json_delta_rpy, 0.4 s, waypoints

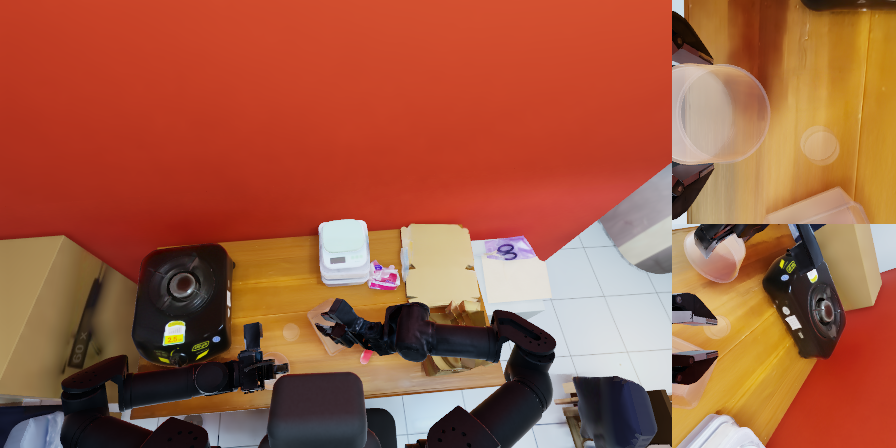R 332 0 239, 37 69 -63, 85 -53 -9, 26. L 215 171 116, 9 -9 -99, 11 -99 10, 90. Camera 77 -41 1329, 47 0 -88, -3 -100 -1

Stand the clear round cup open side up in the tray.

{"right": {"position": {"x": -5.9, "y": -13.9, "z": 66.2}, "rotation": {"roll": 20.5, "pitch": -16.7, "yaw": 8.2}}, "left": {"position": {"x": 40.9, "y": -26.0, "z": 58.4}, "rotation": {"roll": -11.2, "pitch": -19.3, "yaw": -15.3}, "grip": 0.81}}
